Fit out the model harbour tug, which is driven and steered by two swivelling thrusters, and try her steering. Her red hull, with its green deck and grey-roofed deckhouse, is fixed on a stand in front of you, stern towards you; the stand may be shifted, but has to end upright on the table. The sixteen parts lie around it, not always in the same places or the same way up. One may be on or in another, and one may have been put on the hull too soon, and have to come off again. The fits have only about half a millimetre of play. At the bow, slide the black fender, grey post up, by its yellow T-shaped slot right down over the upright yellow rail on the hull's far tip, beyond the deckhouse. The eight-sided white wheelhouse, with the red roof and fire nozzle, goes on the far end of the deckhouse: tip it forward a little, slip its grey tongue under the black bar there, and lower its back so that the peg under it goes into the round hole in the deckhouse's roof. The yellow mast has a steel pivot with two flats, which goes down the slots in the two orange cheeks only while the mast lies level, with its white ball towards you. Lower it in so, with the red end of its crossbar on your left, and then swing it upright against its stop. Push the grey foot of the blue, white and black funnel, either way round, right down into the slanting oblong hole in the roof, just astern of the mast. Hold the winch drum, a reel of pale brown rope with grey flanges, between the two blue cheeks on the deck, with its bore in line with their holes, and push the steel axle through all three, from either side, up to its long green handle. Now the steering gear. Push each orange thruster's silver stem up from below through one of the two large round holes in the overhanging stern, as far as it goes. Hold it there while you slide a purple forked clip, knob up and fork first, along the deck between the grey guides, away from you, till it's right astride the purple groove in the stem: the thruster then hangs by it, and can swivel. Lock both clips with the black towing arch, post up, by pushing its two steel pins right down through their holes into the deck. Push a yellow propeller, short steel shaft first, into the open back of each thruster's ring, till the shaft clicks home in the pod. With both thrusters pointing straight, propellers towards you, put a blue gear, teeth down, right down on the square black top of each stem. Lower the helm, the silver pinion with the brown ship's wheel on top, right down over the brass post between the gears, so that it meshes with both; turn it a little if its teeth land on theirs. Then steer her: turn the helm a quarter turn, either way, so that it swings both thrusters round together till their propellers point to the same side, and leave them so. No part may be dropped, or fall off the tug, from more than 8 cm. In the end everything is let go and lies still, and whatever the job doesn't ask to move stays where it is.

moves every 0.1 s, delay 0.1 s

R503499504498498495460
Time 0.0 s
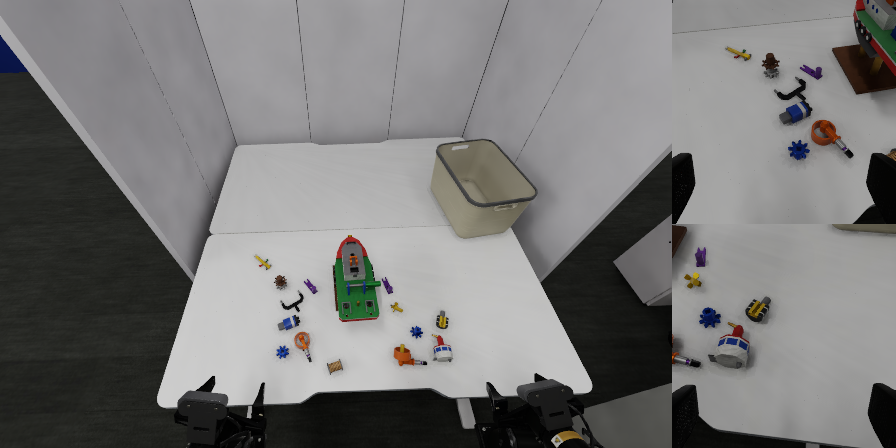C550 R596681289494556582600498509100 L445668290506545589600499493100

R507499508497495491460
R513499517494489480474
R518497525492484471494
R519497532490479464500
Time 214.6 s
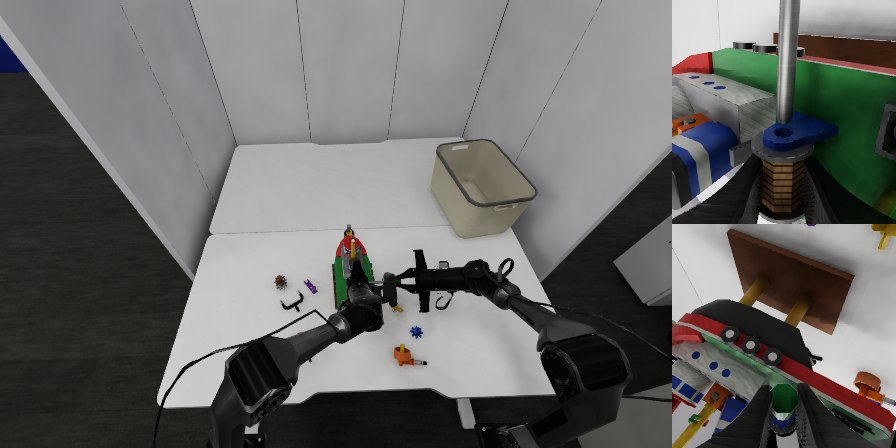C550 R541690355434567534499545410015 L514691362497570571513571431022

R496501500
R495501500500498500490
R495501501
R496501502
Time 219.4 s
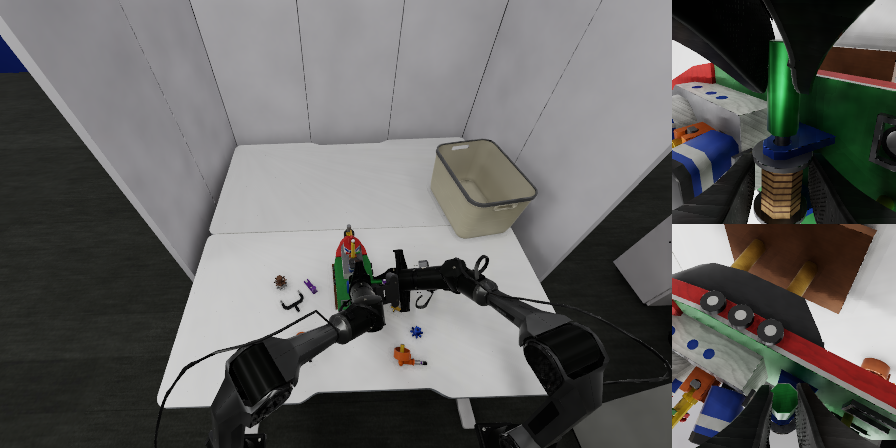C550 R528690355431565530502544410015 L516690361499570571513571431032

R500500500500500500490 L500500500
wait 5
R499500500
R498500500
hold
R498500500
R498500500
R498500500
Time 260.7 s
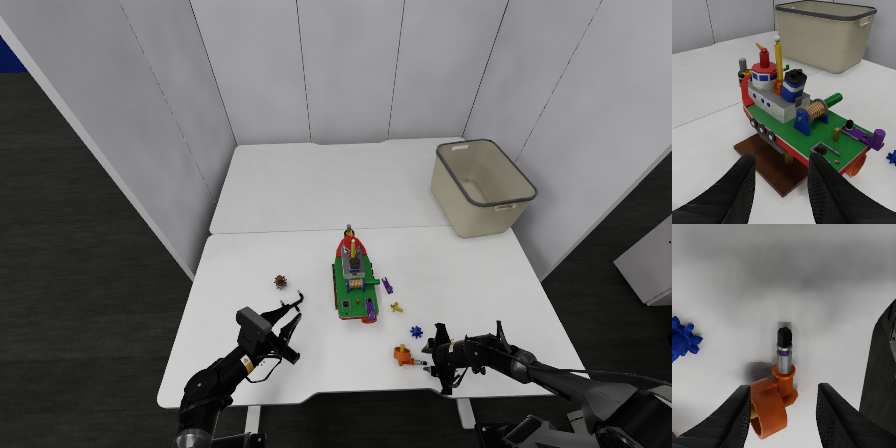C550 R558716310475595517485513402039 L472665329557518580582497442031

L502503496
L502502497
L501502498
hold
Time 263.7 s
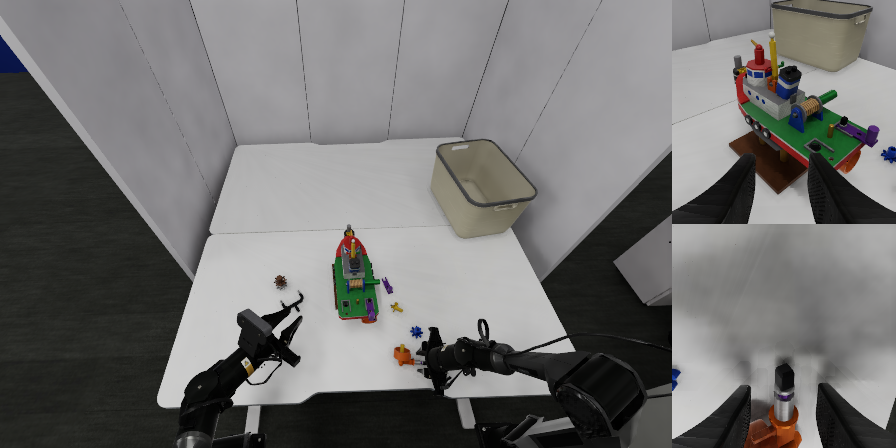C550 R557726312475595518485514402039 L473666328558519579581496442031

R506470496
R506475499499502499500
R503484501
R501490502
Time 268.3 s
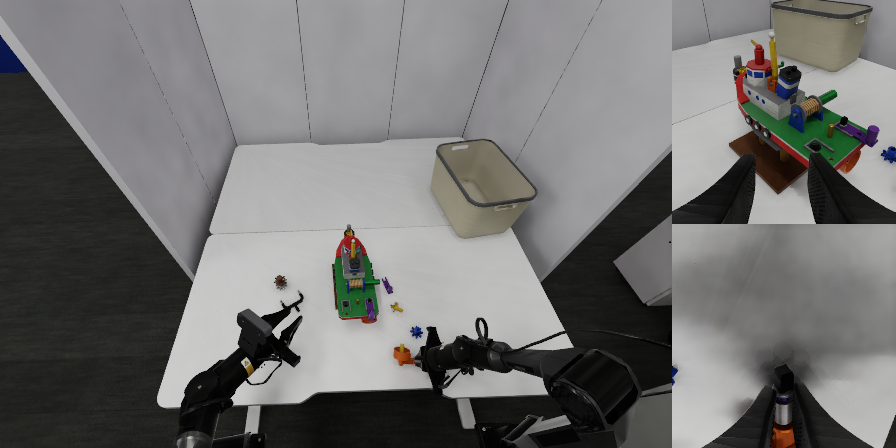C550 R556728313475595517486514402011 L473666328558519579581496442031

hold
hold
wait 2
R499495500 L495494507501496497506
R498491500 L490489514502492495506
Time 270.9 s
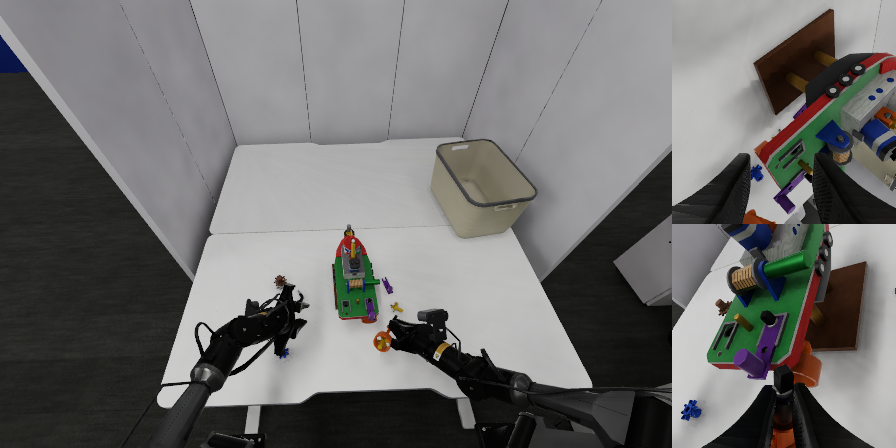C550 R536691326441538571576556533012 L478687329545573551509439579037

R468456495544480485490 L555469480488512472500
R466455497544482484490 L541474485491510479500
R464454497545484484490 L524484491495507488500
R463455494545486483490 L513491495498505494500
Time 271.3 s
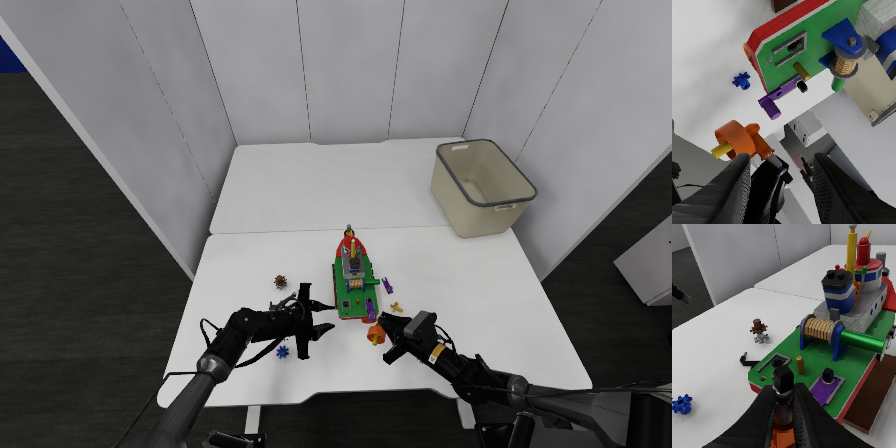C550 R528680326430519569571519567012 L495679324569562538499449586037

R465457492545488484490 L507496497499503498500
R467458491544490486490 L505497498500503499500
R474466492535493490490 L505498498500503499500
R480472493527495493490 L505498499
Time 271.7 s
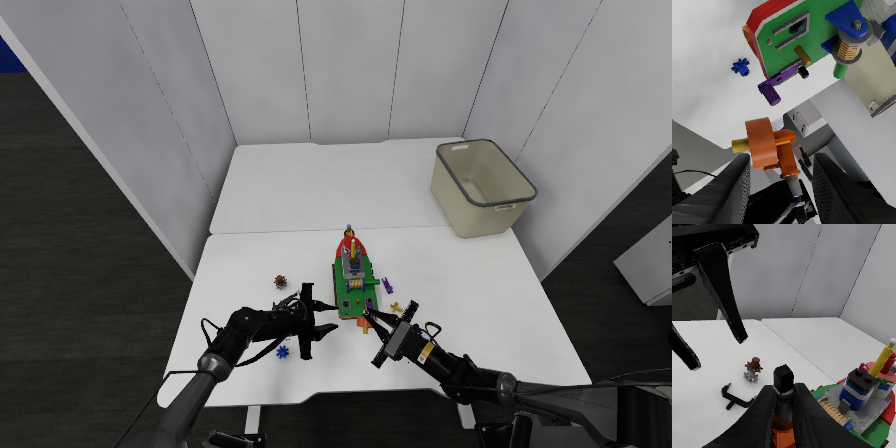C550 R519668325423503563560473575012 L497678323571560536498450586037

R487481495516497497490 L504498499
R491487496509498500490 L503499499
R493490497505498502490 L502499499
R494491498503498502490
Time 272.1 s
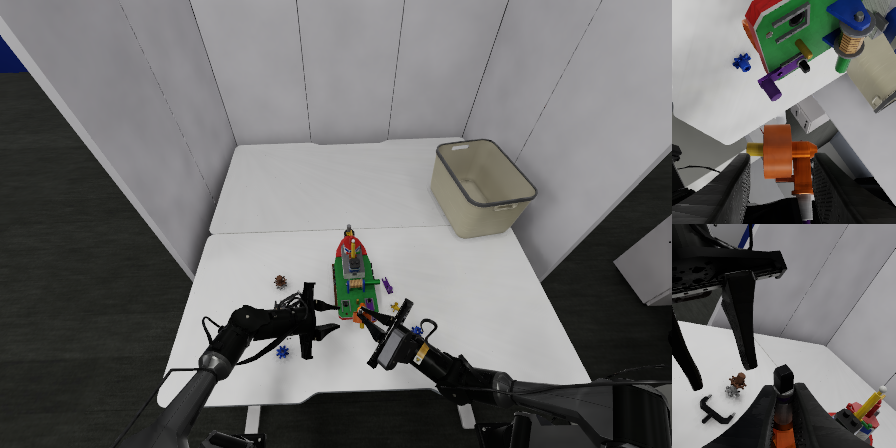C550 R516664324421498561556457571012 L498678323572560535500450587037

R494491498503498502490
R494492499503498502490
R495493499502499502490
R497496499
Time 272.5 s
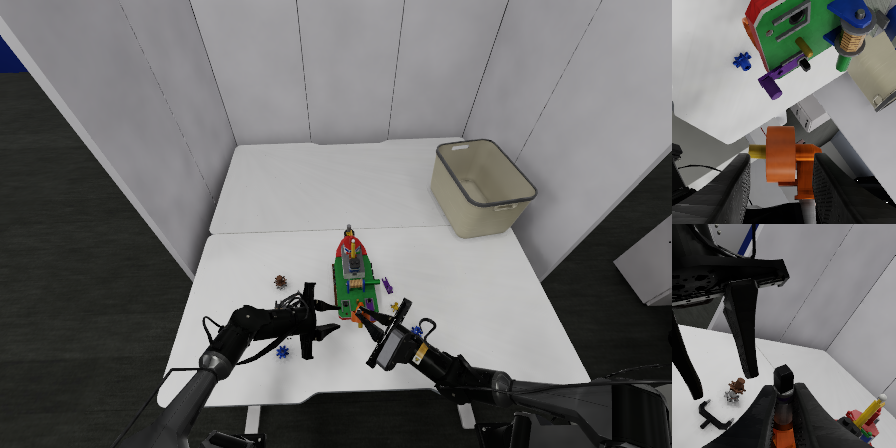C550 R515663323420496560555456571012 L498677323572560535500450586037

R499497499
hold
hold
hold
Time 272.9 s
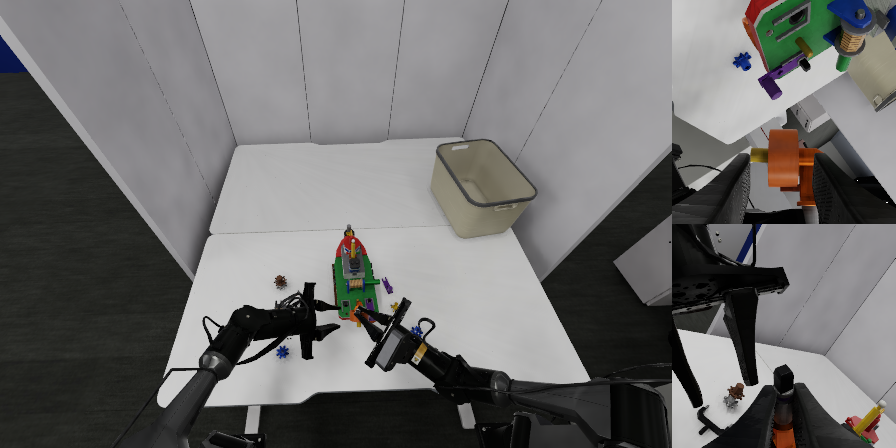C550 R514662323420495559555456571012 L498677323572560535500450586037

L503502502
L507504504
L512508507500501499500
L513509510
L512509511
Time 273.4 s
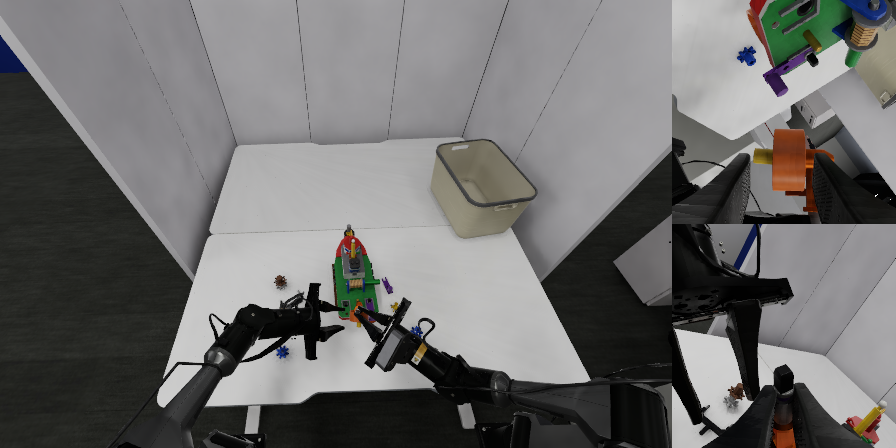C550 R514662323420495559555456571012 L501679323574560532502451587037

L507505509501499500500
L505505507
L505504506
L505505506
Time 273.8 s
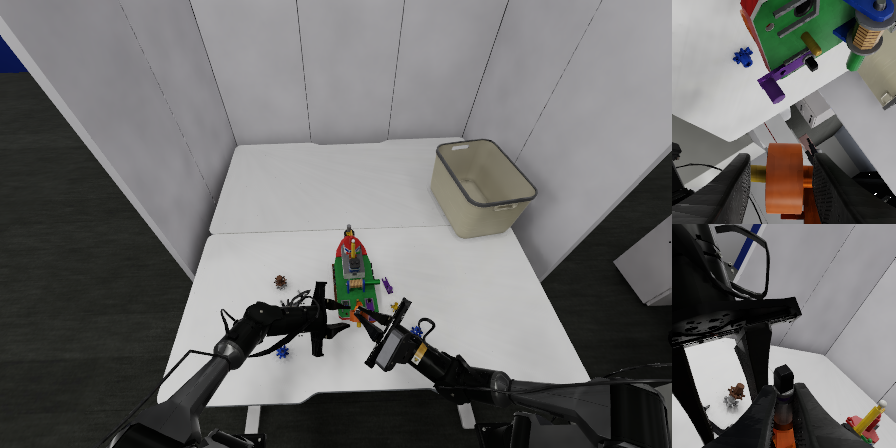C550 R514662323420495559555456571012 L504681325574559532502451587037

L505505506
L504504506
L504504506
L504504506
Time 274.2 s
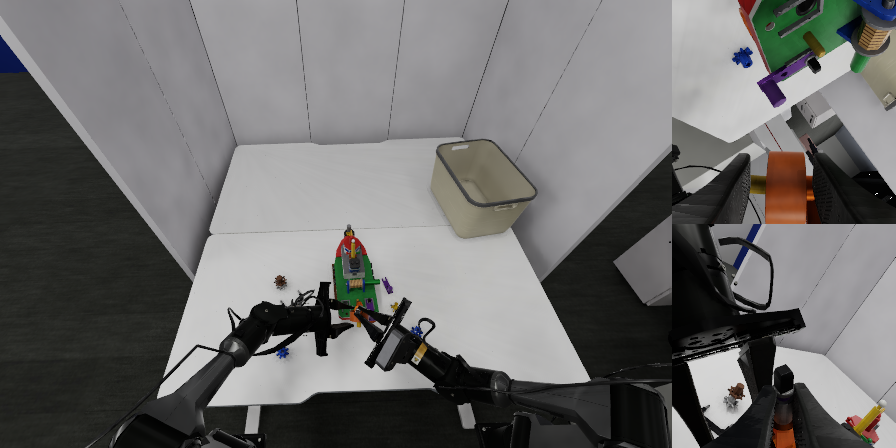C550 R514662323420495559555456571012 L507683326574559531502451587037

L502503505
L500501504
L499500503
L499500503
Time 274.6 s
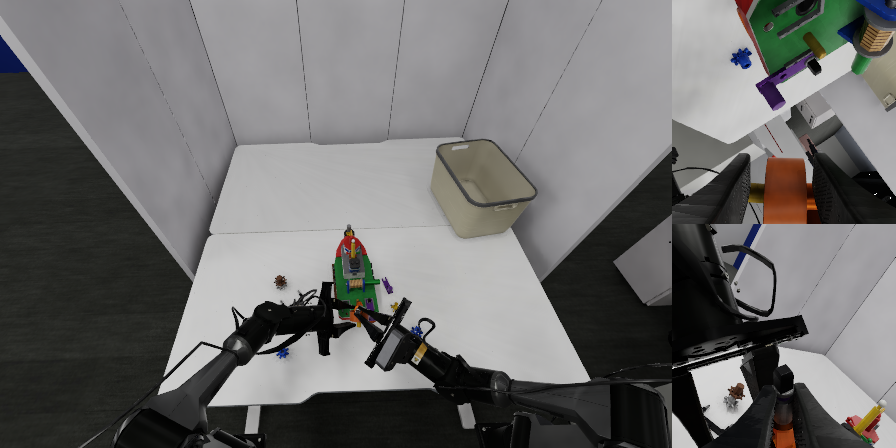C550 R514662323420495559555456571012 L508684326574559532502451587037

L498500503
L498500503
L498500503
L499500502
hold
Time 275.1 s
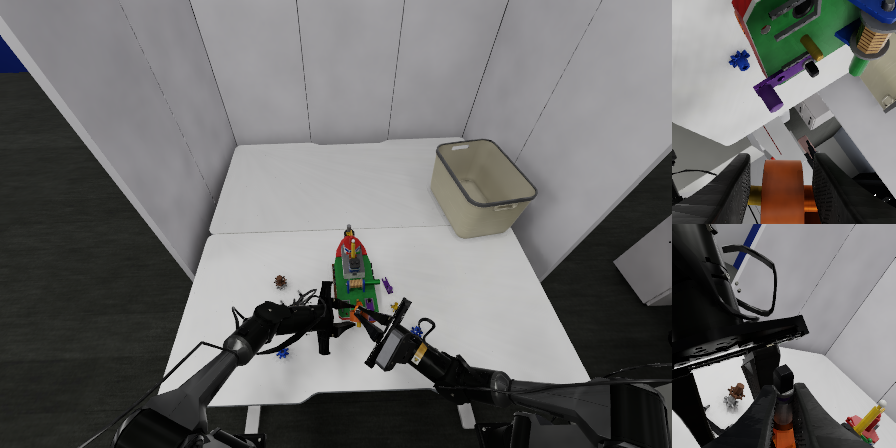C550 R514662323420495559555456571012 L507684327574559532501451587037

hold
hold
L500500500500501500463
L500500500500501500463
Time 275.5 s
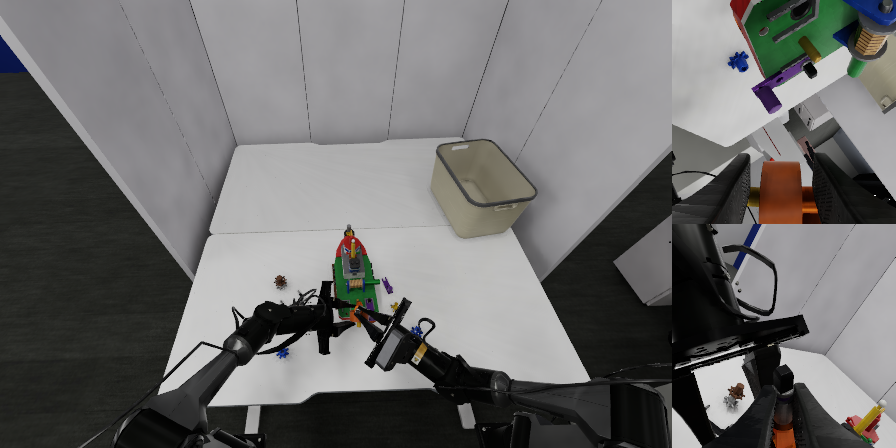C550 R514662323420495560555456571012 L507684327573559533501451587030

L500500500500501500478
L500500500500501500479
L500500499500501500479
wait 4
R500500501500500500528
R501501501500500500528
R501500501500500500521
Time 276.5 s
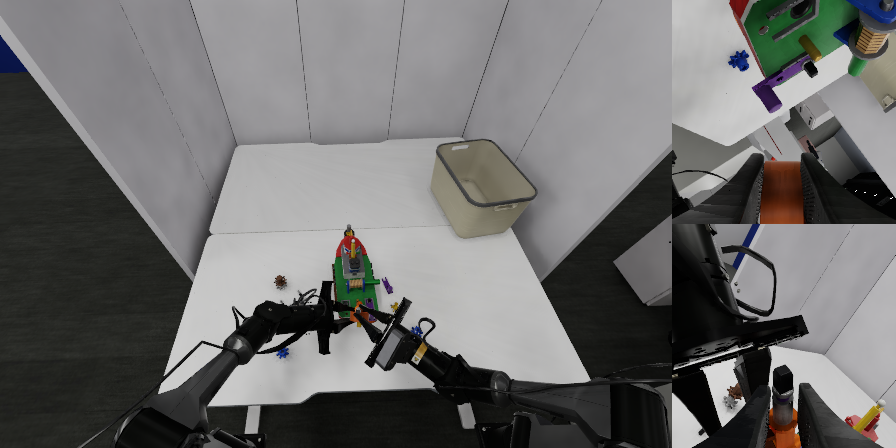C550 R514662323420495560556457571026 L508684327574559532502450587022

hold
R504501497
R508501493
R518503490499500499500
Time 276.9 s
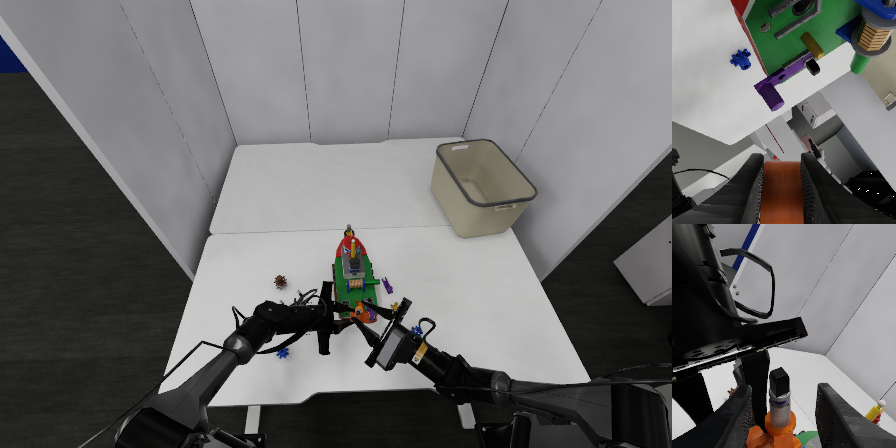C550 R514662323420494559556457571038 L508684326574559532503450587022

R526506489497501499500
R533515503489502499500 L507504497498500498490
R536523517481504499500 L516508493496501496490
R539535535473508497500 L524521487492503495490
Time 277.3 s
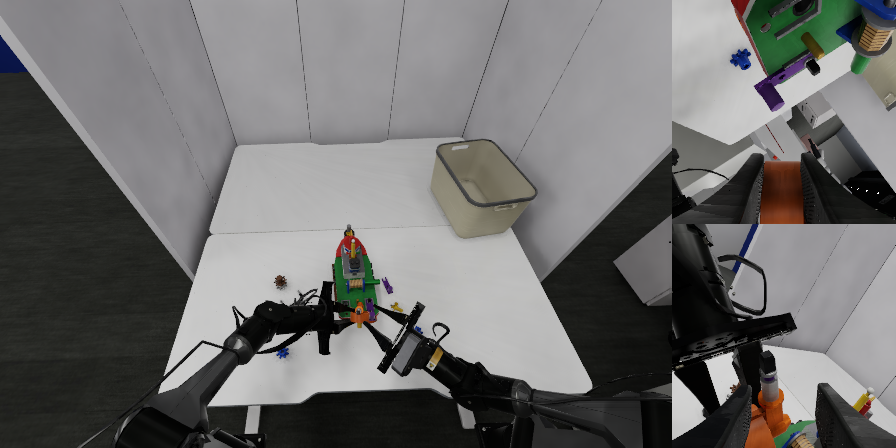C550 R522661321420495560558463573038 L508684326575559531503451587022

R541544545470510494500 L529533481489504495490
R531553552470511491500 L512549484485503502490
R519556556471510490500 L494559488484501508490
R512564557473509489500 L474566490482500513490
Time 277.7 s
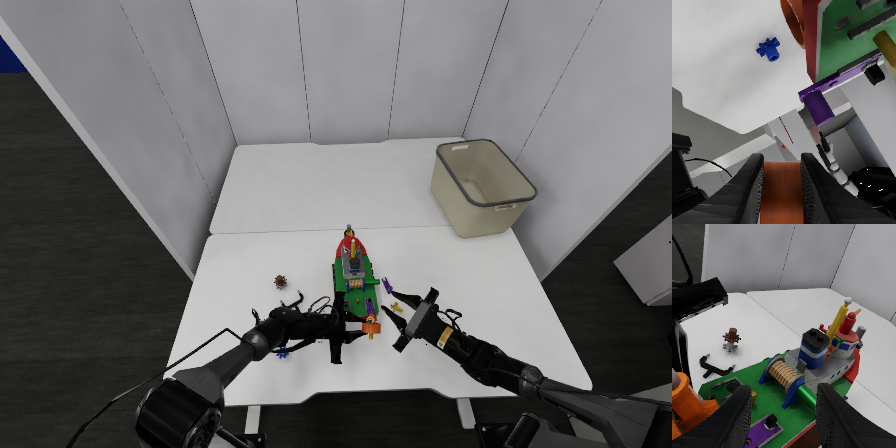C550 R533673335428518567565484574038 L515695322577561521505462592022

R512569556473508488500 L461569489481500516490
R518572553475509488500 L453568483479501517490
R524573550476510489500 L450566476477502516490
R531572545478510489500 L454557474476500513490
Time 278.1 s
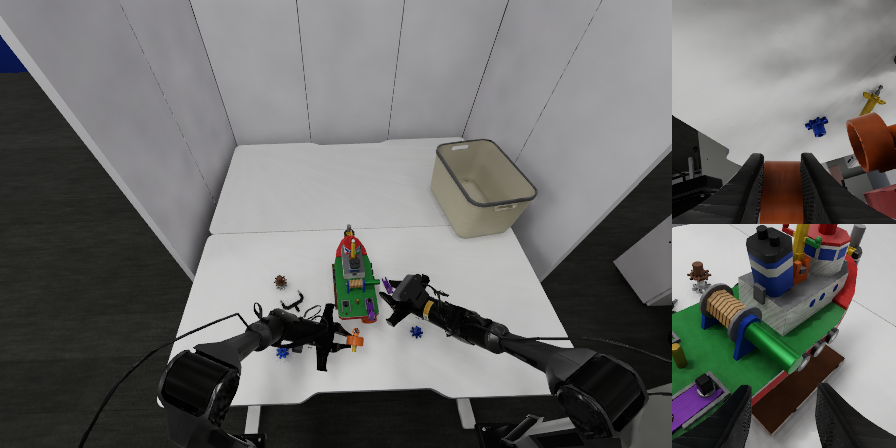C550 R536693353438545564571497571038 L502715319565576508509482598022

R535571541480511490500 L459549476476498510490
R532557530484509492500 L479531499481492503490
R527544521489507493500 L497518520486486498490
R518526511493505495500 L513504540492483494490
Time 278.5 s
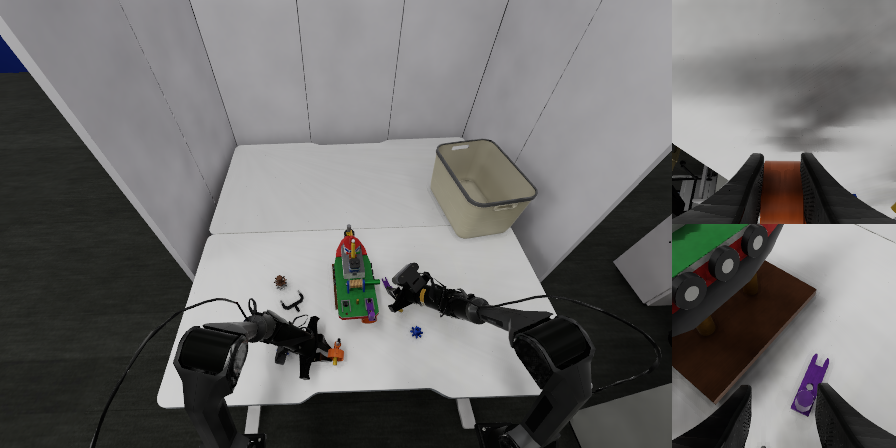C550 R544711365448561560577505563038 L490728314557582493507504600022

R511515505497502496500 L521496549496482491490
R508509502498501497500 L520494541497487493490
R507507501 L518495531497492495490
R507507501 L514497518497497497490
